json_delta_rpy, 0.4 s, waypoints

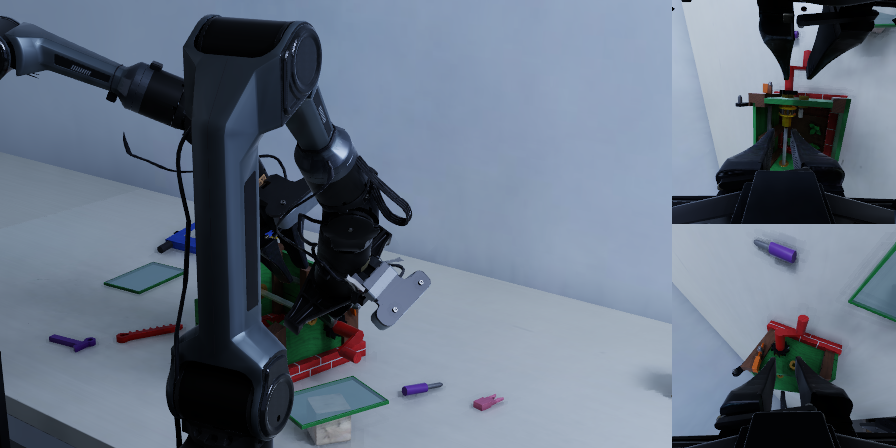R 324 -148 96, 44 45 -78, -89 11 -44, 26. L 343 -60 124, 39 -21 -90, -90 12 -42, 23. Camera -577 -894 577, 73 61 -31, 64 -77 0

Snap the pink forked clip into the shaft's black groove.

{"right": {"position": {"x": 4.2, "y": -12.1, "z": 0.9}, "rotation": {"roll": -0.7, "pitch": -0.7, "yaw": -2.9}, "grip": 0.27}, "left": {"position": {"x": -0.3, "y": 7.7, "z": -5.8}, "rotation": {"roll": 2.0, "pitch": 1.1, "yaw": 0.6}}}
